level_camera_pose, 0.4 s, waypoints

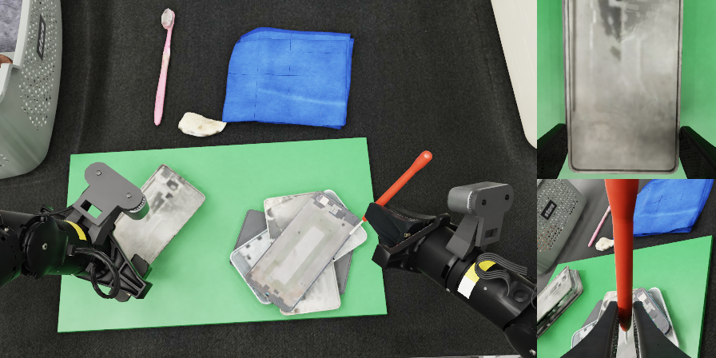R 110 744 271, -63 37 68, 72 60 34, 10. L -214 802 241, 19 95 23, 80 -1 -60, 76. Camera 854, -3 92 39, 100 3 0
R527686318437537568572560534010 L446700310519595523580499440076

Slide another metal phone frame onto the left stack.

R528686318437538568573560534000 L444703311520594526580500441061
